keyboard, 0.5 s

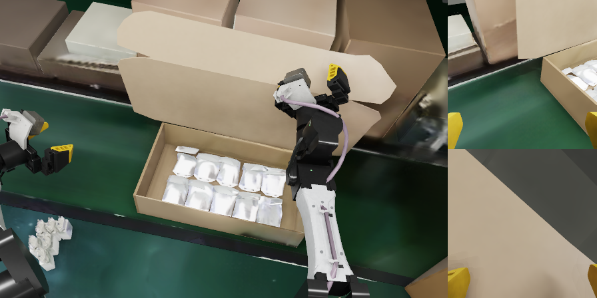R 241 515 581, 7 -22 97, 71 -67 -21, 94. L -340 698 510, 60 31 74, 78 0 -63, 94. Camera 950, 8 81 58, 100 -9 0

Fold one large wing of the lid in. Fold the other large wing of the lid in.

R> d24 f40 s34 k4 q6 j9 L> d17 r1 w22 i2 e1 l1
